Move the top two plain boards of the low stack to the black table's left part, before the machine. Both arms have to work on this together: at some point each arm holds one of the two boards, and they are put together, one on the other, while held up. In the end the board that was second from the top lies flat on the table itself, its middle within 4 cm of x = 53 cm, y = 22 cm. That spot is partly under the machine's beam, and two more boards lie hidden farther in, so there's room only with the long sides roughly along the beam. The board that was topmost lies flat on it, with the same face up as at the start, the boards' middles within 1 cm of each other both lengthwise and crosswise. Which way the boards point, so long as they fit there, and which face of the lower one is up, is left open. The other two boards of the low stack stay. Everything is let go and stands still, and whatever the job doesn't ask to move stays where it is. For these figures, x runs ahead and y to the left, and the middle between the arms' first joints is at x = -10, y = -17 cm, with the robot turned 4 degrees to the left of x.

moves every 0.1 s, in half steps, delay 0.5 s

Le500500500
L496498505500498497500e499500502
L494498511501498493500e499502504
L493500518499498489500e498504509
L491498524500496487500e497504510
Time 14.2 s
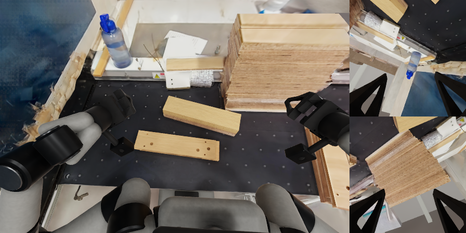C561 R581592306503563578416459536089e612621214 L456594314505565576412539473089e413620225

L490496528500494484500e497504513
L488496531501494480500e497506513
L487496536500494477500e497506516
L484498541499492476500e498508519
L483496546500492474500e497506523
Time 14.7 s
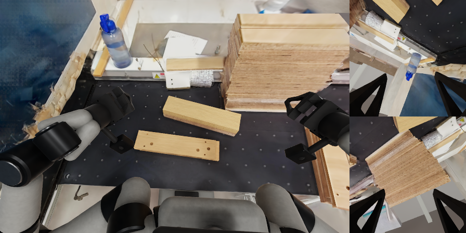C561 R581592306503563578416459536089e612621214 L455595316508566575414543471089e413621226

L485496550501492473500e497508523
L484498554500490472500e497508526
L485500557498490470500e497508529
L486502558500490469500e499508530
L489504561500490469500e500510531
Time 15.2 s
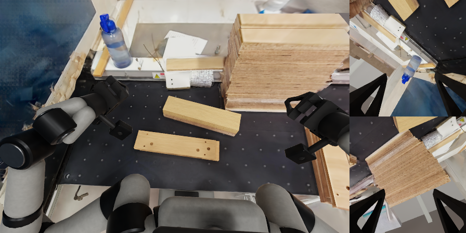C561 R581592306503563578416459536089e612621214 L453596325516565574425557466089e412622230

L492508563498490470500e501508534
L497508564498490470500e501506537
L501512565498490470500e501506537
L507516568497490472500e503506538
L513518567497490472500e503504541
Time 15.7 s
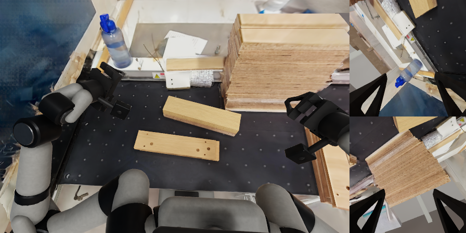C561 R581592306503563578416459536089e612621214 L450599339528562574445573460089e411625237

L520516565497490475500e504504542
L526520563496490476500e507502542
L533522561496490479500e507500542
L540524556497490482500e509498543
L546526551495492483500e510498542
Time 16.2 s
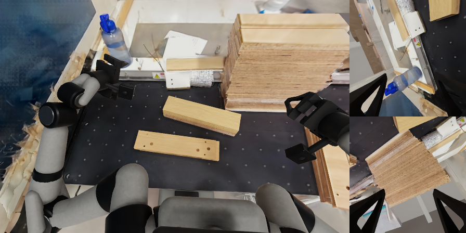C561 R581592306503563578416459536089e612621214 L453605355538557573469582452089e412627246

L553526546497494485500e512496543
L557526541497494487500e513494541
L562526532496494492500e514492540
L567526526497494495500e514488540
L569524520498496496500e514486537
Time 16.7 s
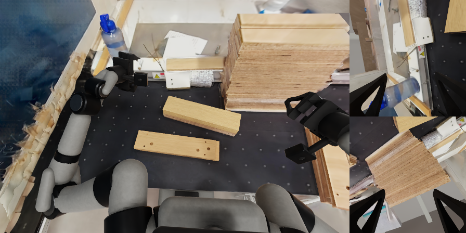C561 R581592306503563578416459536089e612621214 L463614369544553572488583446089e414627256

L570524513e515486535
L566524507500496500500e515486533
L567524500e516484531
L563520495502498504500e514484530
L560520489503498505500e514482527
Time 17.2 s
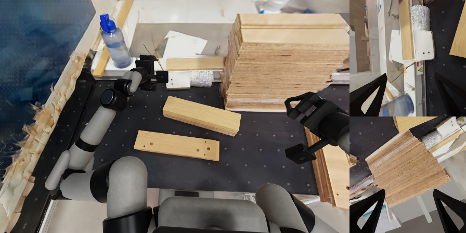C561 R581592306503563578416459536089e612621214 L481624376547554570497580441089e417626266

L557520484505500507500e515482525
L551520482507500508500e515482523
L545518480505500509500e514482521
L542518477505500509500e515482520
L536514478507500508500e512482517
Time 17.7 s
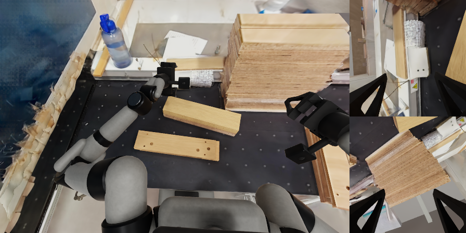C561 R581592306503563578416459536089e612621214 L500632375547555569497579439089e421622274

L532514477507500508500e511482514
L526512477508500509500e510484513
L522508479509500508500e508484512
L517508483508500506500e508486509
L513506484506500505500e507488508
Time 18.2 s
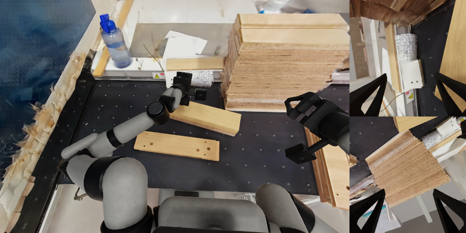C561 R581592306503563578416459536089e612621214 L514639367544557569490580441089e424618279

L507506488506500505500e505490507
L505504491506500505500e503492505
L501502496505500504500e503494503
L499500502e502496501
L496500505e502498501
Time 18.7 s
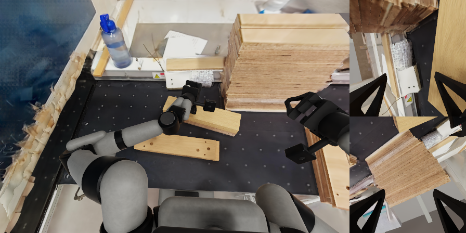C561 R581592306503563578416459536089e612621214 L521643360543556571484582445089e427615282

L495500503
L493500505
L493500505
L493500505
L493500505
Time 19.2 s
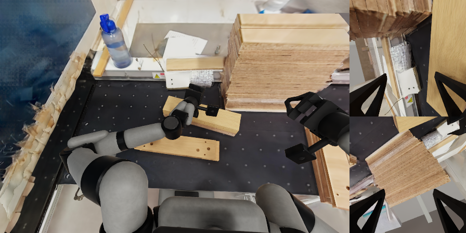C561 R581592306503563578416459536089e612621214 L523644357542555572481583447089e427613282

L493500505
L496500505
L496500505
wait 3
L521514494506498499500
L543530488513498497500
L551552482511502493500
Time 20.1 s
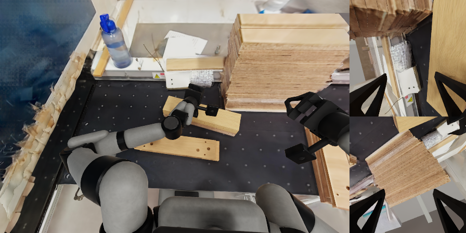C561 R581592306503563578416459536089e612621214 L523644357542555572481583447089e428614283

L537562486511502493500
L515564491505502497500
L512558489
L506538492
L503544490
L495544475492500501500
L487542461490500502500
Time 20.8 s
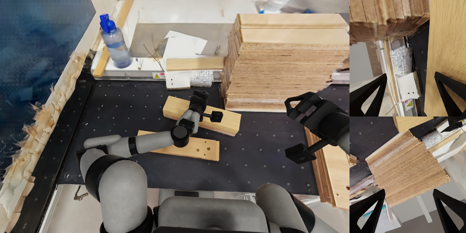C561 R581592306503563578416459536089e612621214 L529653356541546578484589456089e433622284

L484542446487500503500
L481542441486500504500
L481542444486500504500e481488485
L480542448486500504500
L485542465486502504500
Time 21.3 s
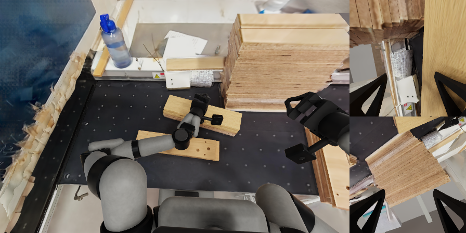C561 R581592306503563578416459536089e612621214 L531655356543540581486591462088e434625282

L489542476486500504500
L493504487486500504500
L495466491486500504500
L488468470490500502500
L485476452
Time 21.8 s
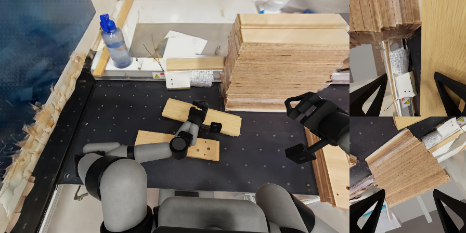C561 R581592306503563578416459536089e612621214 L528655348544540580486591462087e431623280

L476512434
L471522438e475478477
L482534459e489490486
L490548481
L496528499
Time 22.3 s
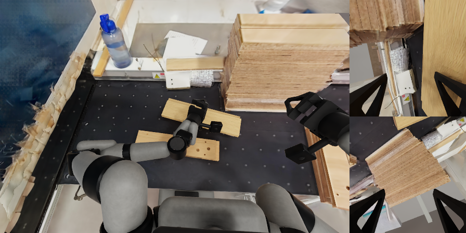C561 R581592306503563578416459536089e612621214 L526650343543545578485589457088e428618280

L501518493
L504502495
L505500497
L505500497
L505500497
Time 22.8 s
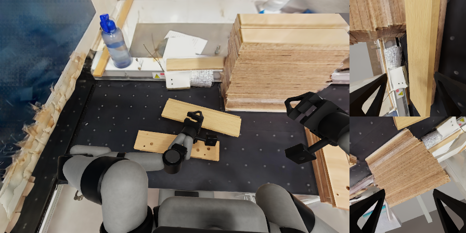C561 R581592306503563578416459536089e612621214 L521657334542546578484589457088e425616276

L505500497
L505500497
L505500497
L505500497
L504500498
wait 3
L508506509
L516512521
L521520528
L520526526499498502500
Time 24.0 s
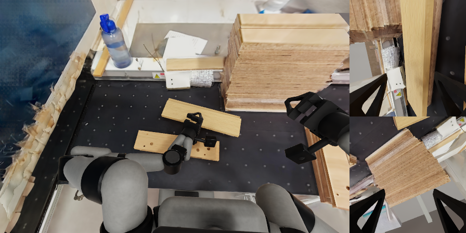C561 R581592306503563578416459536089e612621214 L521658333542546578484588456088e425617276

L518522522
L515520523
Re501508508 L508510512497498500484
Re501508508 L502504501497498500484e507492511
L498498496499500502472e501486508
L500488500503500503483
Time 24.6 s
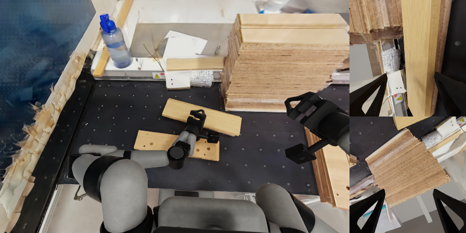C561 R581592306503563578416459536089e612621214 L526661339542545579485589457088e429621278

R501506498501494511500 L496490502503500503473
R507510498500490523500 L497486503503500500483
R511516499502488530500 L498486499503500500472
R517518498500488531500 L498488499502500501482
R520524498500488531500 L498488499502500501472
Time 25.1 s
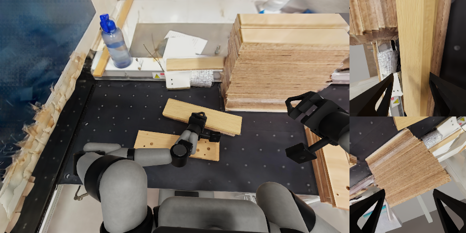C561 R581592306503563578416459536089e612622214 L527663340542548577485588454059e431622280

R524524499500488531500 L497486500503500500480
R525528497502488530500 L497488500504500501481
R528532497502488530500 L499490502504500501481e501486508
R528534497502488530500 L502474501e501476511
R530536498500490531500e483534502 L502458504506500499490
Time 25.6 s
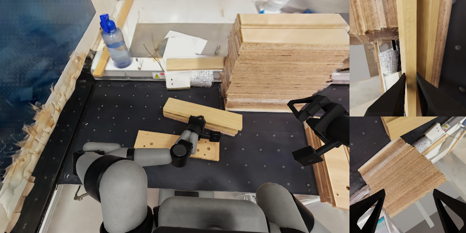C561 R583595306484561578423443528089e609627211 L527662339542547577485588454020e431621280

R527536499500490531500e485536509 L510442500511504496490
R528530497503490528500 L515434497516508493490
R525526497504488529500 L521428494522510492490
R524530499503488531500 L530422491523510490490
R521534499502488530500e493522512 L539422487522510492490
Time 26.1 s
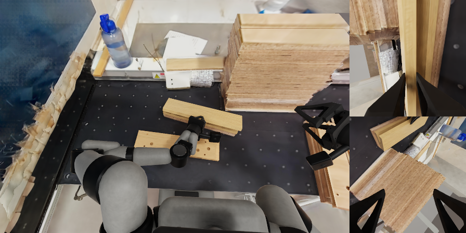C561 R588603305459553574437425519089e606632208 L527661339542548577485588454019e430618281

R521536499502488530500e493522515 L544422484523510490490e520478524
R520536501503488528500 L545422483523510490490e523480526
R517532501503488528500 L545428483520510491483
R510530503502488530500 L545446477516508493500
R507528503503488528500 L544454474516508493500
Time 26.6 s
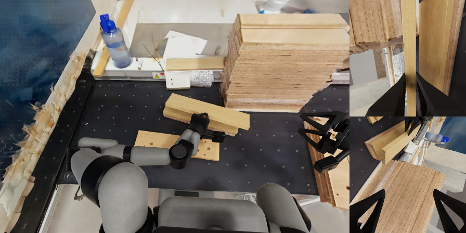C561 R594612305439539569457411513089e603638209 L531649336548539579486592463019e430615282

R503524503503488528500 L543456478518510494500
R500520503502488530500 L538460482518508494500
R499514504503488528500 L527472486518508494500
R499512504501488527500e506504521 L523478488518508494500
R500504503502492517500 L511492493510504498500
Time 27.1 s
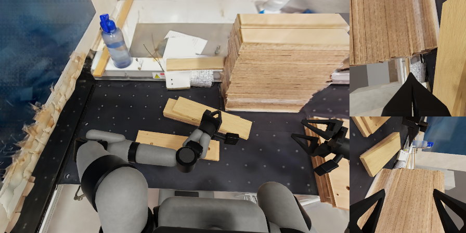C561 R597622305424521562480402509089e603641212 L542633331557522579491597479000e435612287

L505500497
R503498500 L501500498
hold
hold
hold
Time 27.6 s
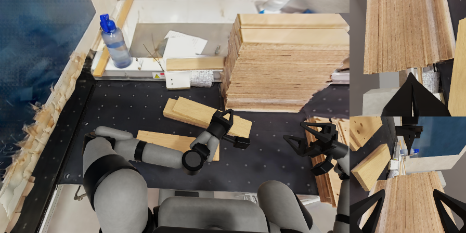C561 R596626306415500553504400507089e604642215 L550625327564508577497600493000e440613290

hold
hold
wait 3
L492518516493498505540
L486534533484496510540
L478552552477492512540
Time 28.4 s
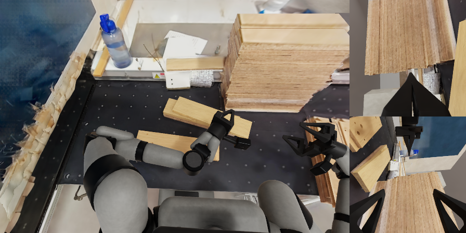C561 R596627306415499553505400506089e604642216 L550625327564507576497600493000e440613290

L475560559477492512540
L472570560477492512540
L472574557477492512536
L476574552476492511519
L478572549476492511508
L484568536476494511500
L492562522477494510500
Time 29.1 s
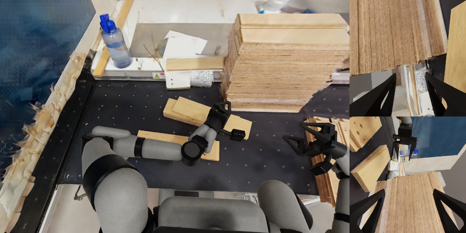C561 R596626306415499553505400506089e604642216 L547634337560522577489598481062e439613290

L499552507486496504500
L502548501494498501500
L501542496
L495544493
L488544480490500502500
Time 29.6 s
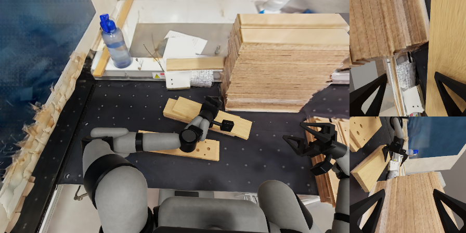C561 R596626306415499553505400506089e604642216 L542651349551542575481591462089e438615290

L481544466489500504500
L474544456488500506500
L472544449488500506500
L472544452486498504500
L473544455486498504500
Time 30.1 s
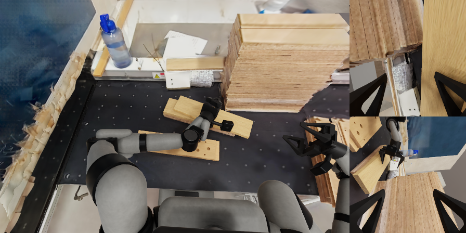C561 R596626306415499553505400506089e604642216 L543655350551541576482591463089e440618290

L478544467488498506500
L482544478488498506500
L486506486488498506500
L488466493488498506500
L479470472489498504500
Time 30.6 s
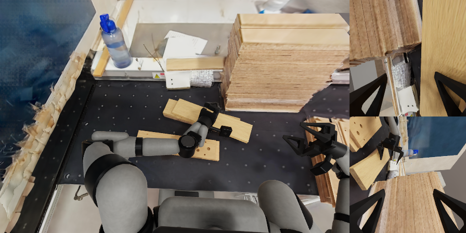C561 R596626306415499553505400506089e604642216 L540655344552540575482591464088e437617288

L474476459
L467508442
L463516444
L474530466
L484546485e498512493
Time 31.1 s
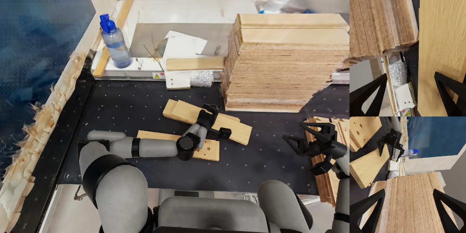C561 R596626306415499553505400506089e604642216 L538653340551546573480589459089e435614287

L493532497e503508500
L499514494
L507496498
L506496499
L505498497
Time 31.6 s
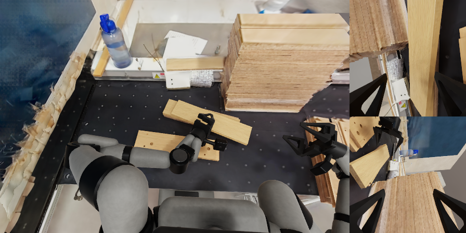C561 R596626306415499553505400506089e604642216 L532655329550546573480588458089e430612283

L504498498
L504496498
L504496498
L504498498
L504498498
L503496500
L503496500
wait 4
L509504505
L516512513
L522518520
L519522521
L521520522
L520520524499502502500
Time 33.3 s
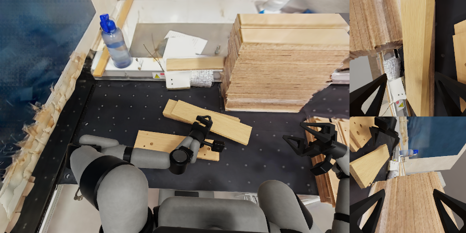C561 R596626306415499553505400506089e604642216 L531659329550547573479588458089e431613283

L515518520
L510514516
L507508508497500500483
L500504503497500500483
L497498500500500500472
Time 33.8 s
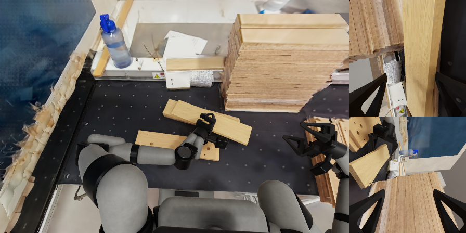C561 R596626306415499553505400506089e604642216 L536661334551545573480589459089e435616285

L499492502500500500483
L499490502500500500472
L499486502503500500482
L497486500503500500472
L497488500502500501483
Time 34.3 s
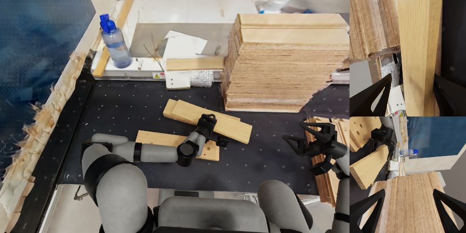C561 R596626306415499553505400506089e604642216 L538664336551547572479588457068e436618286

L497488500502498501473
L496490499502498501479
L496496499499500502481
L497500497499500502481
L496502499499500502482
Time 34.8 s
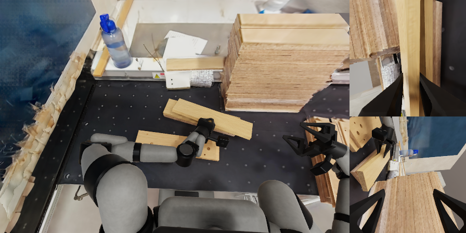C561 R596626306415499553505400506089e604642216 L538663335552547572480588457024e436617286

hold
hold
hold
hold
hold
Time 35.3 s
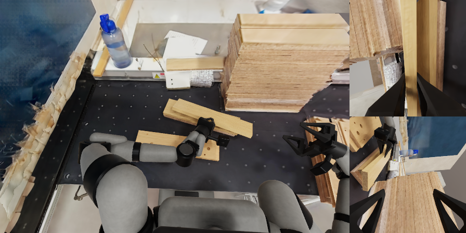C561 R596626306415499553505400506089e604642216 L538661336551546572480589458019e436616286

L500488500503500500490
L500472500
L505452497509502495490
L511436499518504491490
L517420498524504486490
L523408498527504486490
L529408493526506487490
L532412490524506486490
L537410486525506485490
L538412482525506485490
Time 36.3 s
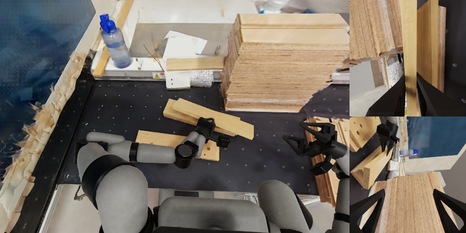C561 R596626306415499553505400506089e604642216 L538655333553543573480590461018e434614286

L538418482524506486490
L537420483525506485490
L533432485524506483490
L526442487523506485490
L515460494516502490490
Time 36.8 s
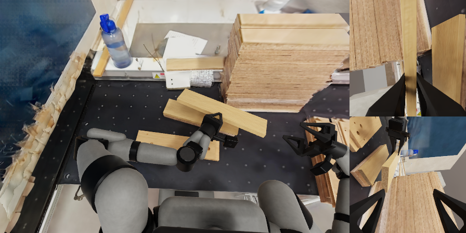C561 R596626306415499553505400506089e604642216 L543640330559528576486596476018e436611288

L508474499511500493490
L504480501509500495490
L504478501509500495490
L504478501507500495490
L504478501507500495490
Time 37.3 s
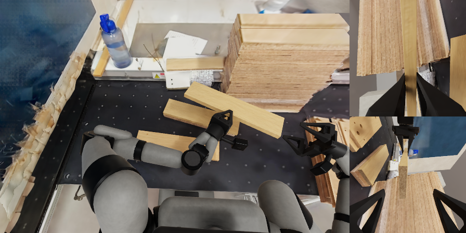C561 R596626306415499553505400506089e604642216 L549629327564512576493599489018e440611290

L504478501507500495490
L504478501507500495490
L504478501507500495490
L504478501507500495490
L504480501507500495490
L502486501
L502490501
L500492503
L500492503
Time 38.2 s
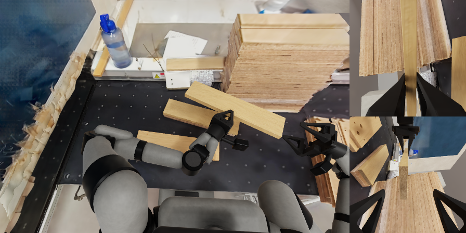C561 R596626306415499553505400506089e604642216 L550628327564511576494599491018e440612291

L500492503
L500492503
L500492503
L500494500
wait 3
R486500511 L503498497
R472500521 L504500498
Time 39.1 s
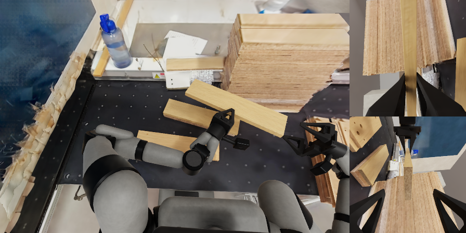C561 R596626306415499553505400506089e604642216 L550626327564508576496600493018e440612291

R460498530500496500483 L505500497
R459496531502496501483 L505502497
R466494526502498501474 L505504497
R472494521502498501485 L504506495
R486496511500498500465 L504508495e503514497
R495498503501498498475 L504508498e503514497
R503498500501500498460e496506505 L505512497
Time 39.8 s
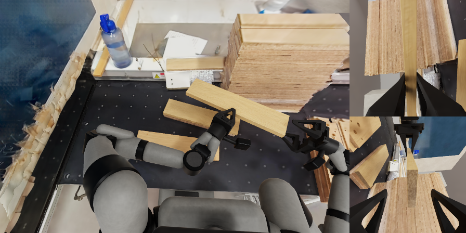C561 R591627310415500552505400507076e602645219 L551625327564507576496600494018e441612291

R504500498501500498474e495506503 L505510497
R503502497498500499483 L505504497
R503502497500500500483 L505504497
R501496498502500501483 L504510495496500502527
R501490498502500504490 L502518494495500503527
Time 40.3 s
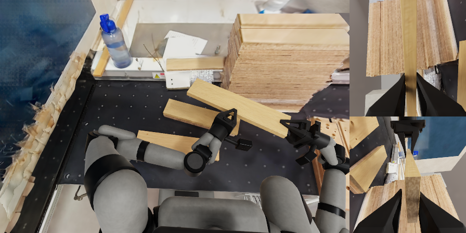C561 R587626313414499551505400506022e600648222 L552625326564507576496600494018e442613291

R497480500 L489526478493500505540
R496464502505500509490 L471536466491500508524
R493460502507500508490e490510510 L460534457491500508530
R493460502507500508490 L456526462495498506521
R495464503506500505490 L463552470492496507513
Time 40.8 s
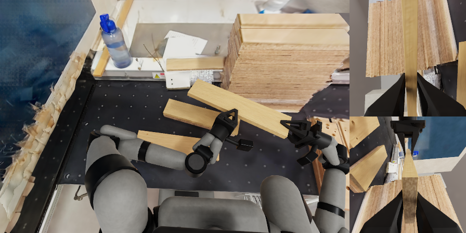C561 R588626313414499551504400506018e600648222 L553625325564506576497600495029e442613291

R495464503506498505490 L466584478485496509500e477538468
R492464504506498505490 L468608498476492514500e480544468
R492462504506500505490 L470626512462488521500
R494468501508500506490 L471616536460486521505
R498476499506500505490 L470600553461486520505
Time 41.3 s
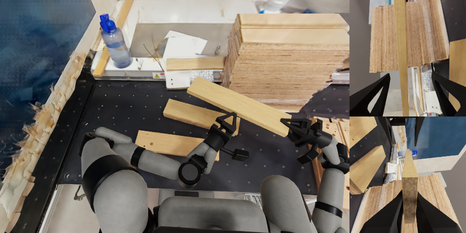C561 R587623314414498551507400507018e598650222 L547626317565507576496600494078e439613289

R498482499505500504490 L467592566461488520500
R498482499505500504490 L467586569461488520500
R498482499505500504490 L465572575462488521500
R501482498505498504490e492508509 L468568572460488521500
R501482498505498504490e491508511 L470554571466490516505
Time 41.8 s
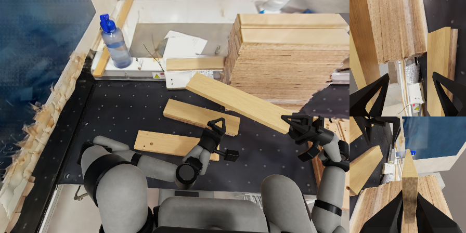C561 R586620315414497551507400506018e598650223 L541643322557526578489596476082e436618285

R500488500 L476544568471494513505
R500490500 L479546555480498509505
R498492499 L481546549488498506500
R498490499 L488560518490500502500
R498492499 L494572495490500502500
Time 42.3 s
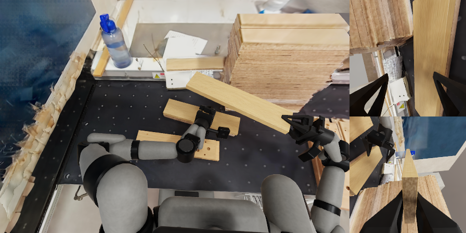C561 R586619314414496551507400506018e597651224 L534656342543553573481584450084e435617286

R498492499 L495572481490500502500
R498492499 L494570479489500504500
R498490499 L485568465485500506500
R498490499 L478568451482500506500
R497492500 L474568437479500506500
